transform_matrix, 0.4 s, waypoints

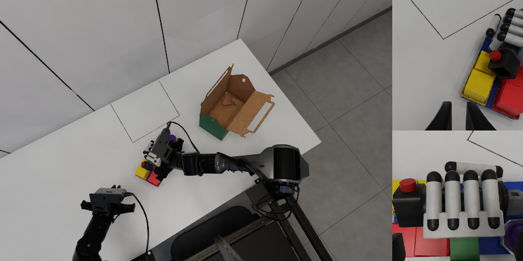R 305 36 157, 48 32 -81, 53 -85 -2, 81. L 270 218 215, 62 -42 -66, -56 -83 0, 10. Camera 79 19 1038, 27 -16 -95, -51 -86 0
right matrix: 0.697 0.531 0.482 0.305 0.422 -0.847 0.323 0.036 0.580 -0.022 -0.814 0.157; gripper: 0.081
left matrix: 0.550 -0.562 0.618 0.270 -0.372 -0.827 -0.421 0.218 0.747 0.001 -0.664 0.215; gripper: 0.010

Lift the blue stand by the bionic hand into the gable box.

right matrix: 0.698 0.525 0.487 0.306 0.427 -0.851 0.306 0.031 0.575 -0.006 -0.818 0.156; gripper: 0.082
left matrix: 0.551 -0.562 0.617 0.269 -0.372 -0.827 -0.422 0.218 0.747 0.003 -0.665 0.215; gripper: 0.009
